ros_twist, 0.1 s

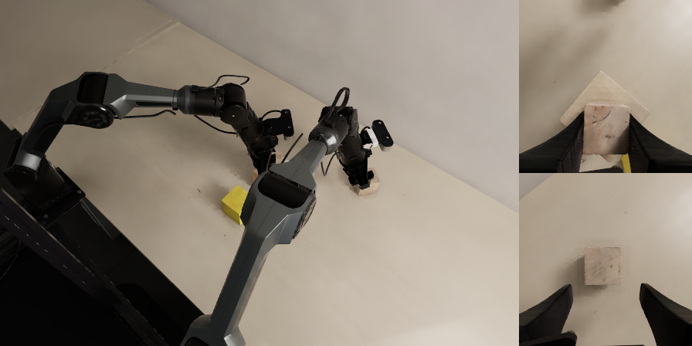R 540 -264 81, 30 -26 -92, -63 -78 1, 77. L 404 -93 104, 27 -28 -92, -70 -71 1, 39. Camera -21 -427 837, 43 38 -82, 67 -75 0

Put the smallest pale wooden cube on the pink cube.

right_twist: {linear: {x: 0.059, y: -0.022, z: -0.097}, angular: {x: -0.01, y: -0.06, z: 0.05}}
right_gripper: {position: 0.076}
left_twist: {linear: {x: 0.017, y: -0.014, z: -0.028}, angular: {x: 0.00, y: -0.09, z: 0.00}}
left_gripper: {position: 0.000}
